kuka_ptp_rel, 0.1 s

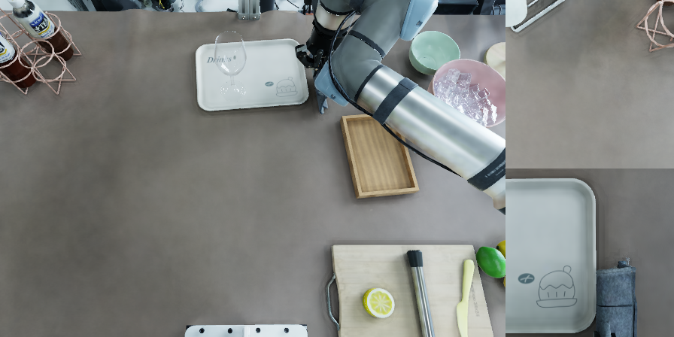R joints 52 -33 57 -82 123 43, 707 -179 109, 0 0 -100, 9 -100 0, 9. L joints -90 -98 -88 -83 -138 -12, 539 793 231, -4 -5 -100, 22 -97 4, 87. Camera 199 -6 791, 34 -1 -94, -1 -100 1

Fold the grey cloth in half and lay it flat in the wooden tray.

R: GRIP(0.0)
